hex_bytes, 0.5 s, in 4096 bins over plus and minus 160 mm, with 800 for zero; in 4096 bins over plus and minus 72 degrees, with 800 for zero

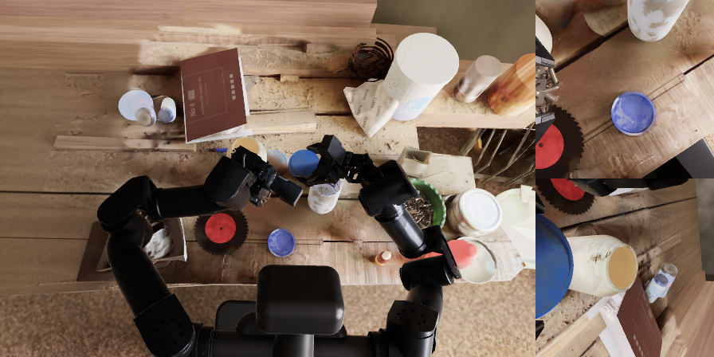R 106 1050 424, -75 58 32, 39 0 92, 89. L -8 1066 334, 12 99 -8, -55 0 -84, 42. Camera 1292, 1 94 34, 100 -1 0

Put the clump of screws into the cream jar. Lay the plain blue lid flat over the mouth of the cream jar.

8058028038008008008D531C3FB6FD7EE75986DFFF
